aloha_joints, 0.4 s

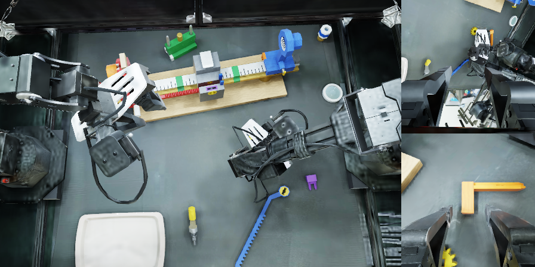R joints 6 29 20 -23 88 164, 58 -214 27, 47 -64 -61, -81 -58 -2, 42. L joints -1 -16 1 4 73 65, 16 94 351, 5 -51 -86, 38 -78 49, 43. Camera -171 13 885, 27 -1 -96, -3 -100 0
[-0.013, -0.277, 0.025, 0.072, 1.267, 1.131, 0.67, 0.100, 0.504, 0.354, -0.410, 1.543, 2.864, 0.64]

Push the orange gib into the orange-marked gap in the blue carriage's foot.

[-0.013, -0.277, 0.025, 0.073, 1.267, 1.131, 0.68, 0.077, 0.520, 0.379, -0.420, 1.516, 2.879, 0.62]
